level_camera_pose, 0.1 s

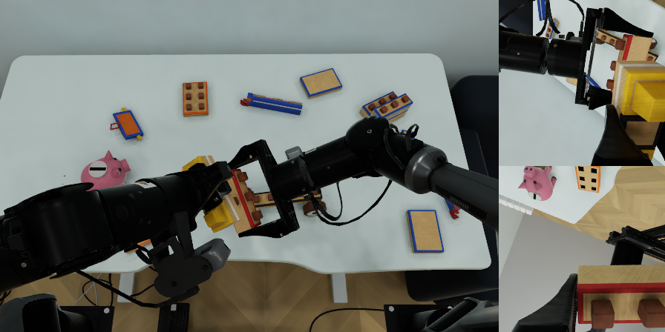R -15 581 194, -84 50 -19, 36 27 -89, 95. L -44 475 170, 46 79 41, -76 58 -27, 31. Camera 854, 1 92 40, 100 -1 0
R496645299416550481536527411095 L489619293546579541424558473031

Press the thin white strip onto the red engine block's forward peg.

R496645299416550481536527411054 L491623292545580541421557476000
